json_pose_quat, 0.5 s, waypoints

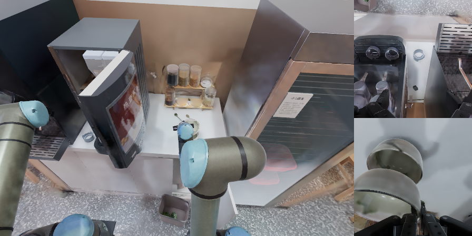R 616 -79 142, 71 4 -70, -17 98 -12, 7. L 371 529 444, 51 1 -86, -2 100 0, 88. Camera -93 -59 969, 69 2 -73, 6 -100 3
{"right": {"position": [0.616, -0.079, 0.142], "rotation": [0.384, -0.104, 0.917, -0.024], "gripper": 0.007}, "left": {"position": [0.371, 0.529, 0.444], "rotation": [0.263, -0.009, 0.965, 0.002], "gripper": 0.088}}

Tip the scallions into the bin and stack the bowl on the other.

{"right": {"position": [0.617, -0.080, 0.106], "rotation": [0.385, -0.103, 0.917, -0.025], "gripper": 0.000}}
